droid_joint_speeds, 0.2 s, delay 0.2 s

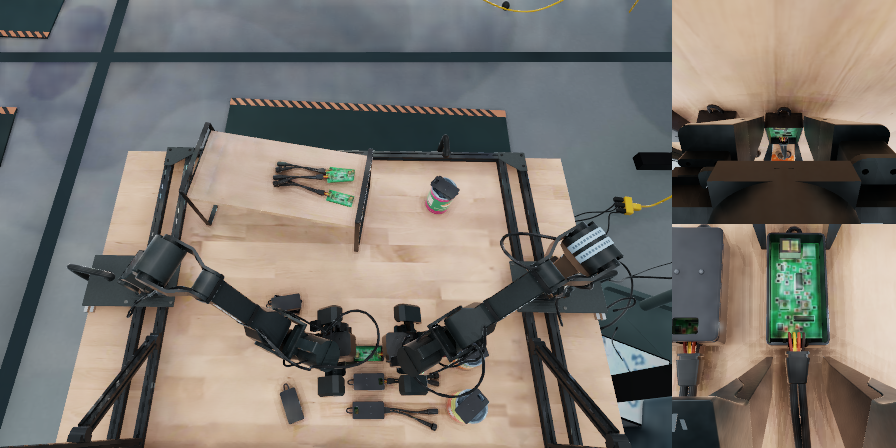R joints 30 107 50 -7 14 24, -152 -102 15, 0 50 -87, 100 2 1, 27. L joints -23 122 63 10 -17 -20, -154 -13 13, 1 -70 -71, 100 3 -2, 35. Camera -301 31 1027, 42 0 -91, 1 -100 1

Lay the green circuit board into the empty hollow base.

[0.05, -0.45, 0.08, -0.58, 0.00, 0.04, 0.63, 0.00, -0.01, 0.00, 0.00, 0.00, 0.00, 0.39]
